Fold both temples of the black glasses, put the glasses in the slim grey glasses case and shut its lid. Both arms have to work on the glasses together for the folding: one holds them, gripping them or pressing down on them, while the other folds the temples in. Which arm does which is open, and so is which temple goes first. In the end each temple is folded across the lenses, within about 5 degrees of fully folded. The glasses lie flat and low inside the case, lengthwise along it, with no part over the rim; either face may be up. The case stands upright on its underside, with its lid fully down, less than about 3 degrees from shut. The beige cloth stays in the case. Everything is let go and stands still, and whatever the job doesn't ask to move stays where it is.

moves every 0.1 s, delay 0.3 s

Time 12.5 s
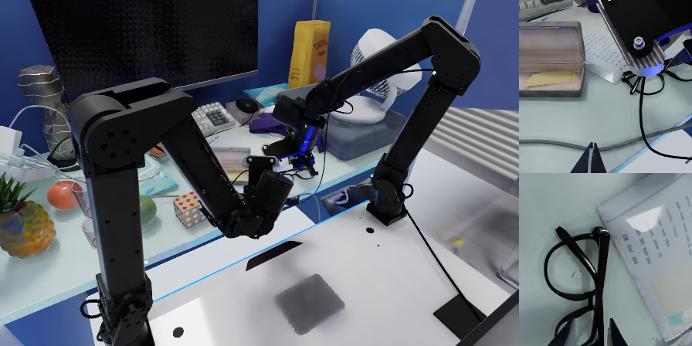C537 R526628428488593534466464587024 L503620395501540592600501499000

R498511506
R497515507500499500500
R496516507
R496511505
R497507503
R499504501499500500476
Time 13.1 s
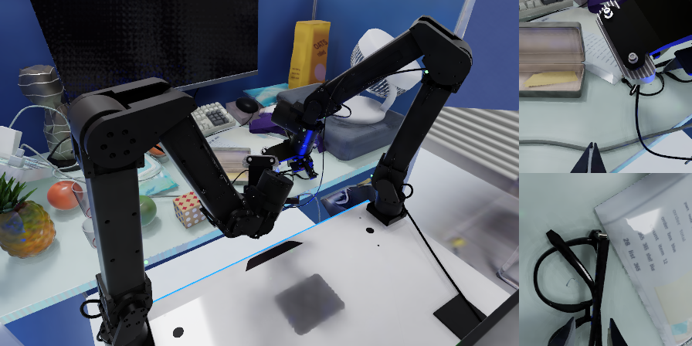C537 R525633431488593535465463586024 L503620395501540592600501499000

R500503500499500500476
R500501500499500500489
R500501500499500500494
R500501499499500500494
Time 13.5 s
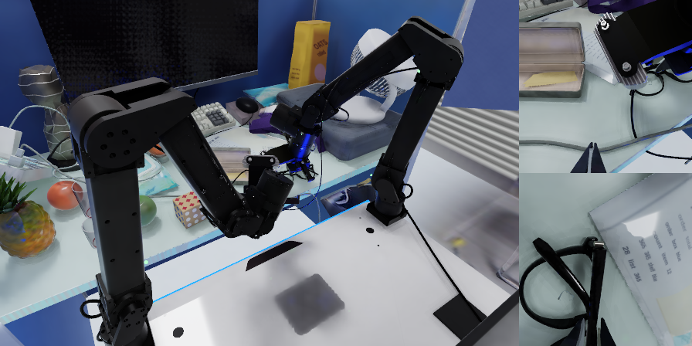C537 R524634431488593535465463586007 L503620395501540592600501499000

R500501499499500500494
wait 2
R500485494499502500494
R500469488499504500494
R487463486500508500494
R476468487501512499494
R469482491501513499494
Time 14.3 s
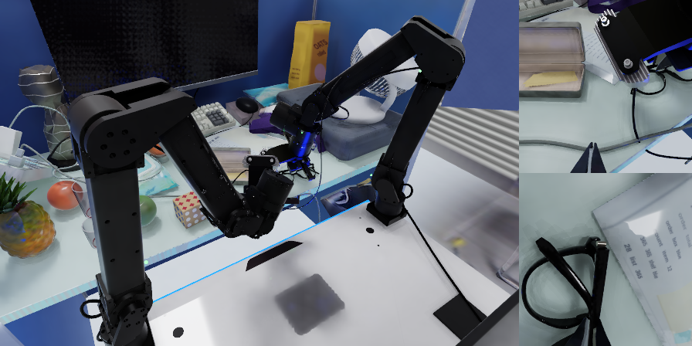C537 R524629429488593534466464587007 L503620395501540592600501499000

R468492496501513500494
R467496498501512500494
R478496500501508500494
R477495500501508500494
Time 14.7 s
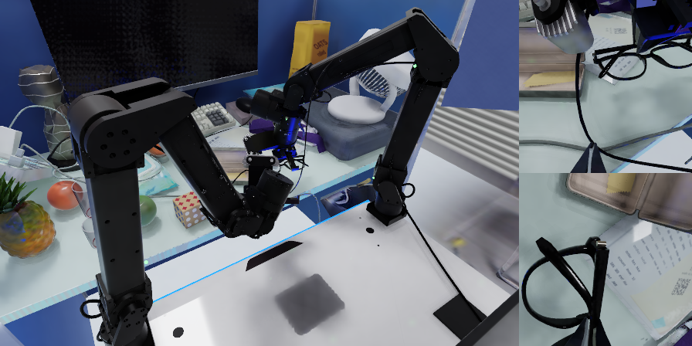C537 R512622426493594535477465591007 L503620395501540592600501499000

R471495499502509499494
R463495498502510500494
R478496499502508500494
R479496500502508500494
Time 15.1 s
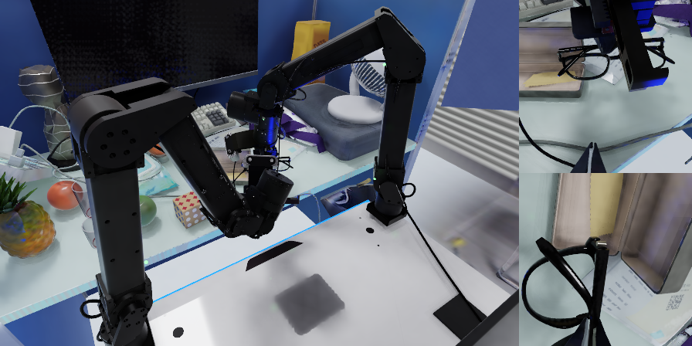C537 R500621425496594535486465593007 L503620395501540592600501499000

R472495500502509499494
R466496499502509500494
R479496499501507500494
R484498502502505499494
